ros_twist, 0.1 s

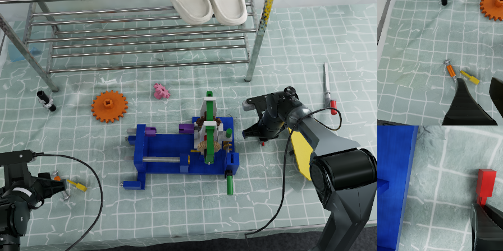R 355 -235 15, 0 0 -100, 20 -98 0, 5. L 206 333 203, 56 17 -81, 13 -99 -11, 33. Camera -8 -1 899, 43 -1 -90, -5 -100 -1

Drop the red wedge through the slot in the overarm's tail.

right_twist: {linear: {x: -0.007, y: 0.011, z: 0.032}, angular: {x: 0.02, y: -0.02, z: 0.04}}
right_gripper: {position: 0.000}
left_twist: {linear: {x: 0.000, y: 0.000, z: 0.000}, angular: {x: 0.00, y: 0.00, z: 0.00}}
left_gripper: {position: 0.033}
